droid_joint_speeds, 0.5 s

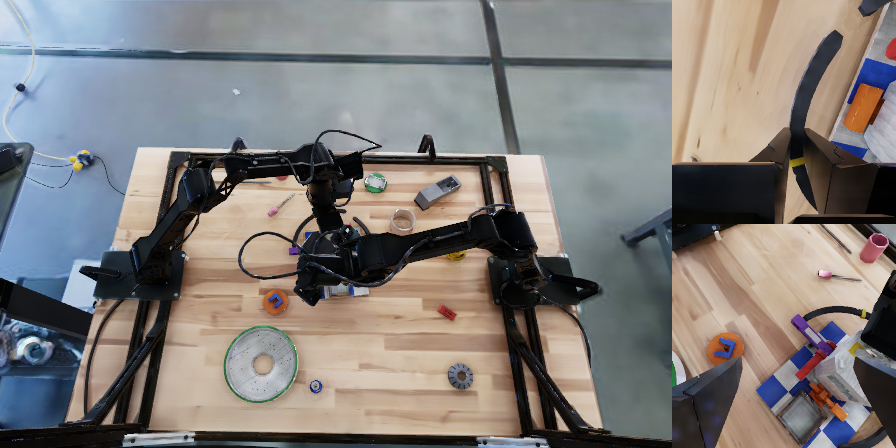R joints 11 119 105 -48 28 37, -9 50 173, 39 48 -78, 81 -58 5, 79. L joints 24 133 110 -66 -1 3, 178 46 48, 0 0 -100, -93 -36 0, 9. Camera -314 6 1024, 42 0 -91, 1 -100 1

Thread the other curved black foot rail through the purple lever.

[0.00, 0.00, 0.00, 0.00, 0.00, 0.00, 0.00, 0.00, -0.08, -0.14, 0.06, 0.00, -0.16, 1.00]
